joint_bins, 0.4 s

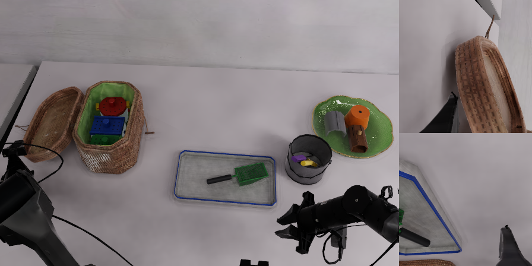R joints 20 71 -33 44 44 93, 182 -117 104, 12 56 -82, -98 20 -1, 28. L joints 57 106 -37 46 -52 -106, 342 564 97, 90 30 -32, 33 2 94, 97. Camera -217 56 957, 62 4 -78, 6 -100 0

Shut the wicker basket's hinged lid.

128 128 128 128 128 128 72 132 142 123 133 119 117 250
